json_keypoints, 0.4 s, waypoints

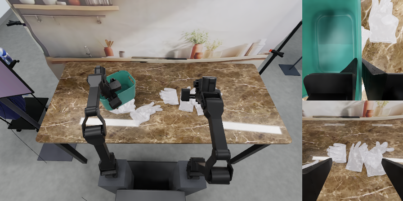R 352 -227 288, 76 -1 -65, -1 -100 1, 86. L 381 232 174, 24 -23 -94, -82 -57 -7, 3. Camera -174 15 984, 56 0 -83, 1 -100 1
{"right": {"points": [261.1, -225.5, 365.7, 352.4, -173.7, 287.2, 351.8, -279.7, 288.0]}, "left": {"points": [352.3, 259.4, 287.5, 371.8, 225.8, 173.4, 390.4, 238.7, 175.0]}}

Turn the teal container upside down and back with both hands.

{"right": {"points": [261.1, -225.4, 366.1, 352.4, -173.1, 287.6, 352.1, -279.1, 288.3]}, "left": {"points": [371.6, 306.3, 286.6, 403.9, 285.3, 172.5, 413.9, 302.5, 173.9]}}
